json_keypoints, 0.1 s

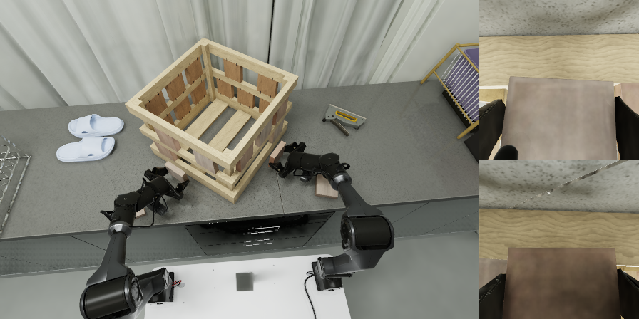R 383 -158 81, 55 61 -57, -77 64 -5, 77. L 328 209 92, 67 -48 -56, 62 78 7, 77. Camera -88 1 882, 51 -2 -86, -7 -100 -2
{"right": {"points": [316.8, -231.2, 149.4, 419.7, -188.7, 83.4, 345.5, -126.8, 78.6]}, "left": {"points": [246.8, 267.2, 159.2, 357.6, 247.1, 95.7, 297.7, 171.5, 88.7]}}

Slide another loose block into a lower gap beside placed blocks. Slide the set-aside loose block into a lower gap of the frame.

{"right": {"points": [315.1, -223.4, 158.1, 408.5, -164.9, 96.1, 345.2, -116.7, 97.4]}, "left": {"points": [254.6, 264.2, 157.9, 359.9, 233.1, 95.3, 311.7, 169.7, 96.2]}}
